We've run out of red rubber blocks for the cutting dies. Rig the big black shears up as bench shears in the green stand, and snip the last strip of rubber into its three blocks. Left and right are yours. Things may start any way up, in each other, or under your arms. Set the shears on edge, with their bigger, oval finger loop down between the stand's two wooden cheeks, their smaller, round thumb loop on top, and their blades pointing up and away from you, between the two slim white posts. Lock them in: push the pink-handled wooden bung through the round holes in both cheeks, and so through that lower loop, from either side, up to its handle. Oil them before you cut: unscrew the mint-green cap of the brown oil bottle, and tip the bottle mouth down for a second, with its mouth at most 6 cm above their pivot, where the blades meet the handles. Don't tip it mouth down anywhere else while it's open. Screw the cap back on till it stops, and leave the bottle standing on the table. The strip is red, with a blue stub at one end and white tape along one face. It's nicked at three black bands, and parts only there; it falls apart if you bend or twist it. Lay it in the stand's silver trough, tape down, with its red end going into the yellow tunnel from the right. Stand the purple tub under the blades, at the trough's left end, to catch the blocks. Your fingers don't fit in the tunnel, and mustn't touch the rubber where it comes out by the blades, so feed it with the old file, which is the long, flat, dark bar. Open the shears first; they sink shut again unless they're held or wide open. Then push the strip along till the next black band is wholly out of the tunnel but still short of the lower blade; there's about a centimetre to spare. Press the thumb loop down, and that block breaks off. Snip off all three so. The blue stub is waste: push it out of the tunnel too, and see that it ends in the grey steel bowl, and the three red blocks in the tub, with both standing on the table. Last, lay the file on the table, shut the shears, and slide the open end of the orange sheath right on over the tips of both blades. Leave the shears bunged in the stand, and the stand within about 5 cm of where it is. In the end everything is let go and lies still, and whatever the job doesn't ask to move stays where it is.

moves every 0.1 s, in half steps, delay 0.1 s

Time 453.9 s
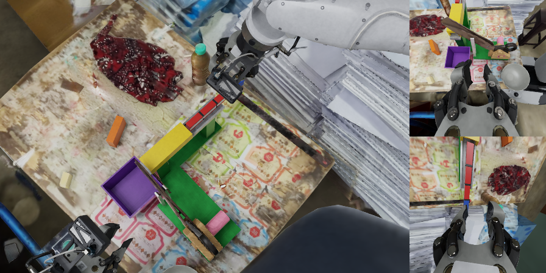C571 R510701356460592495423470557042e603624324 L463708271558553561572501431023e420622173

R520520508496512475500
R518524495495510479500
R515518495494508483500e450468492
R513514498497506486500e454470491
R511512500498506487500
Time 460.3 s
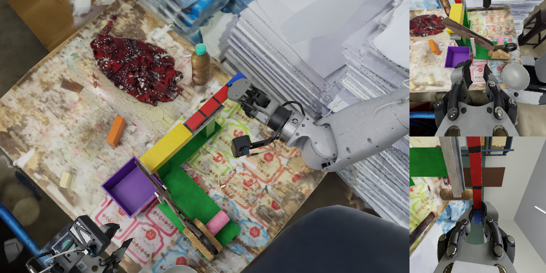C571 R515713356419500559499400499015e608645323 L463708271558553561572501431023e420622173

R499496501
R499496501
R499496501
R499496501
hold
hold
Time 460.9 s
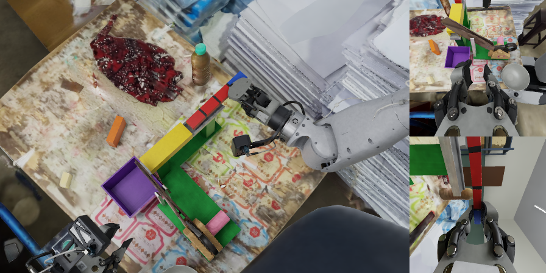C571 R515712356419500559499400499015e609646322 L463708271558553561572501431023e420622173

hold
R497508500500502500490
R496516499500504500490
R496518499
R497516497e514528488
R499514501e522530485
R507516504
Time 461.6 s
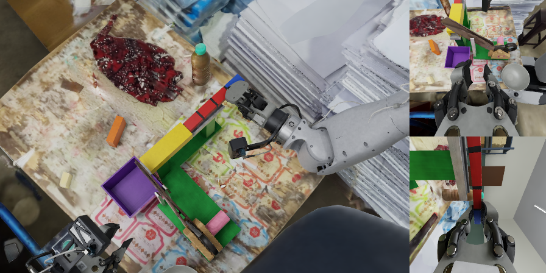C571 R514715356420499560499400498015e608650322 L463708271558553561572501431023e420622173

R504516501
R500514500
R493508496e512522490
R491504492e518524486
R495502493
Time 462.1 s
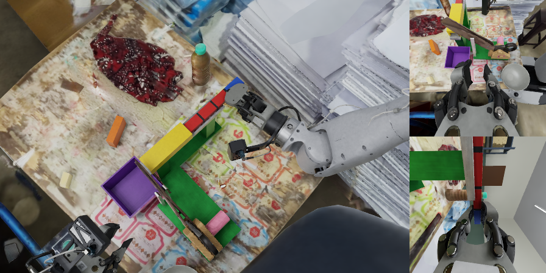C571 R513718355420500560499400498015e610653320 L463708271558553561572501431023e420622173

R492502490
R492502490
R493502493e507510493
R497502497e510510492
hold
